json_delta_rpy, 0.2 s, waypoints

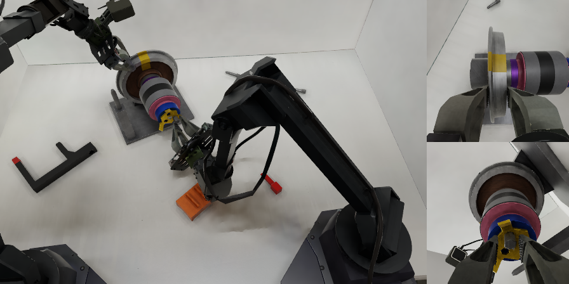R 364 18 103, 95 30 0, -21 68 -70, 20. L 514 124 182, 13 -47 -87, -96 -29 1, 23. Camera -119 -3 715, 56 -8 -83, -15 -99 -1

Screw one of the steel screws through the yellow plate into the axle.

{"right": {"position": {"x": -11.6, "y": -1.9, "z": 0.1}, "rotation": {"roll": 0.1, "pitch": 0.3, "yaw": 0.6}, "grip": 0.28}, "left": {"position": {"x": 2.0, "y": 0.9, "z": -1.7}, "rotation": {"roll": 0.5, "pitch": -0.1, "yaw": 0.3}, "grip": 0.01}}
